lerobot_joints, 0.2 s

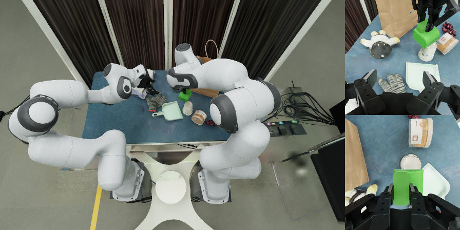R joints -11 5 33 -130 -10 129 102, 476 -77 192, -4 -11 -99, -88 48 -2, 24. L joints -84 -42 83 -154 5 164 22, 474 107 218, 25 -63 -73, -93 -38 1, 80. Camera -196 -7 1159, 46 1 -89, 3 -100 1
{"right_j1.pos": -11.0, "right_j2.pos": 4.9, "right_j3.pos": 32.8, "right_j4.pos": -129.8, "right_j5.pos": -9.6, "right_j6.pos": 128.8, "right_j7.pos": 102.3, "right_grip.pos": 29, "left_j1.pos": -84.3, "left_j2.pos": -41.9, "left_j3.pos": 83.2, "left_j4.pos": -153.7, "left_j5.pos": 4.5, "left_j6.pos": 164.3, "left_j7.pos": 21.8, "left_grip.pos": 94}

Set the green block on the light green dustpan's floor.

{"right_j1.pos": -7.7, "right_j2.pos": 10.0, "right_j3.pos": 33.1, "right_j4.pos": -122.3, "right_j5.pos": -9.9, "right_j6.pos": 122.6, "right_j7.pos": 118.9, "right_grip.pos": 0, "left_j1.pos": -84.3, "left_j2.pos": -41.9, "left_j3.pos": 83.2, "left_j4.pos": -153.7, "left_j5.pos": 4.5, "left_j6.pos": 164.3, "left_j7.pos": 21.8, "left_grip.pos": 94}
